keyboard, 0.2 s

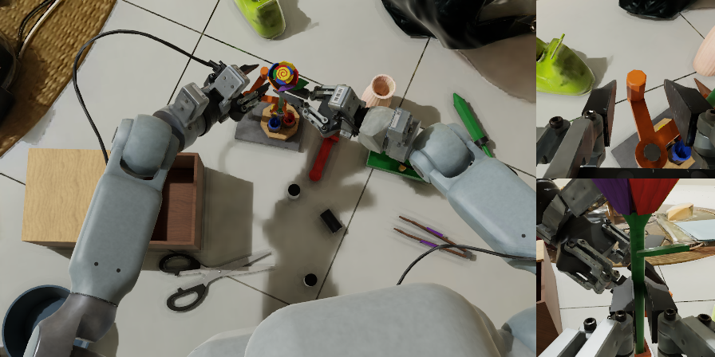R 20 1204 360, -89 18 42, 43 0 90, 9. L -11 1256 402, 61 56 56, 68 1 -74, 39. Camera 1435, 0 99 17, 100 0 0

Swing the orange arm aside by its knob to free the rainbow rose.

R> x9 L> d4 f4 w4 x1
